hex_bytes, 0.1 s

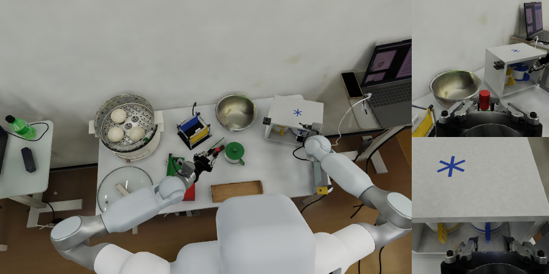R 462 1285 613, 14 82 56, 97 -1 -24, 39. L 23 1123 475, 56 42 71, 78 0 -62, 18. Camera 1409, -2 90 43, 100 2 0

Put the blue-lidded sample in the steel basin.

7F97F8898800800800922800800800800800800FFF
